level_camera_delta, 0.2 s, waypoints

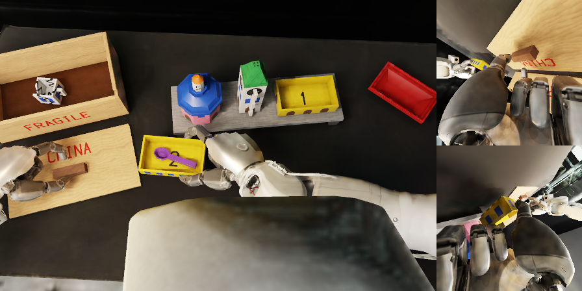R -56 713 191, -64 76 7, -10 0 -99, 74, tips -65 -48 202, -64 -137 202, -28 -75 100, -8 -78 93, 10 -86 82. L -331 739 177, 48 87 12, -24 0 97, 39, tips -50 72 197, -48 120 197, -26 77 97, -6 79 93, 13 86 84. Camera 783, 0 96 30, 100 0 0

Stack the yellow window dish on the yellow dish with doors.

R572398529501500500457 L500500501500500500504t500501500i500499500
